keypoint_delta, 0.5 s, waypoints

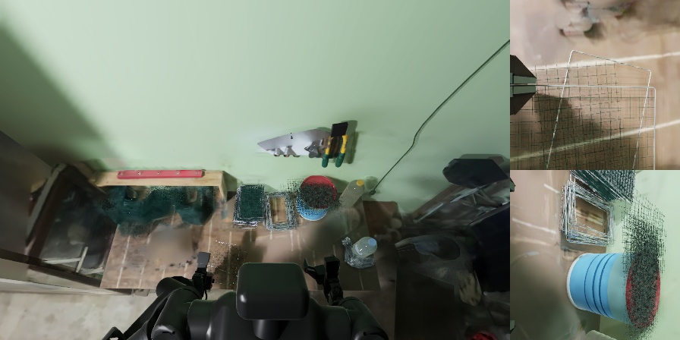R 254 1153 222, -11 58 81, 99 1 13, 107. L -232 1285 162, 5 94 33, 99 0 -14, 2. Camera 1329, -1 87 49, 100 1 0

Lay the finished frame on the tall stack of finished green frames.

L506438517494500503503500502
